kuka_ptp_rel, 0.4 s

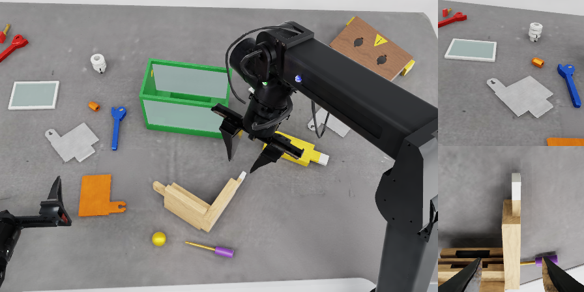R joints 30 115 99 -82 -20 63, 277 -82 107, -32 24 -92, -58 -81 0, 40. L joints -1 3 4 -18 2 -7, 236 291 118, 95 -6 -30, -3 -99 11, 113. Camera 1 4 704, 46 -7 -89, -4 -100 5

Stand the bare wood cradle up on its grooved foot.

R: PTP_REL {A1 0.07, A2 -0.34, A3 -1.99, A4 1.84, A5 -0.30, A6 0.55}
R: GRIP(40.4)
